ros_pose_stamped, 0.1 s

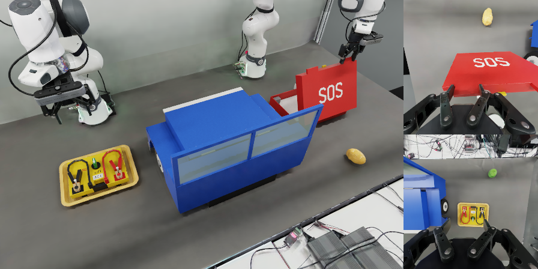R 567 -555 480, 2 1 -100, 1 -100 -1, 84. L 488 730 321, 2 -3 -100, -1 -100 3, 66. Camera 1335 -459 1077, -64 29 -71, 41 91 0
right_pose: {position: {x: 0.5670, y: -0.5549, z: 0.4801}, orientation: {x: -1.000, y: -0.003, z: -0.009, w: 0.004}}
right_gripper: {position: 0.0844}
left_pose: {position: {x: 0.4882, y: 0.7304, z: 0.3211}, orientation: {x: 1.000, y: -0.005, z: 0.008, w: 0.015}}
left_gripper: {position: 0.0663}

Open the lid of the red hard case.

right_gripper: {position: 0.0850}
left_pose: {position: {x: 0.5426, y: 0.7337, z: 0.3319}, orientation: {x: 1.000, y: 0.008, z: 0.022, w: 0.002}}
left_gripper: {position: 0.0263}
